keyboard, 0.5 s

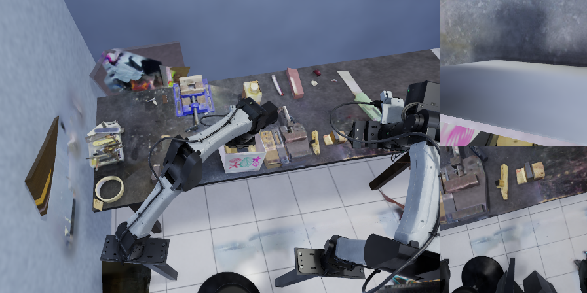R 403 616 392, 1 88 48, 100 3 -7, 98. L 44 835 509, -26 93 25, 96 22 17, 25. Camera 927, 0 86 51, 100 0 0

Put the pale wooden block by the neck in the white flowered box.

L> r1 w1 x25
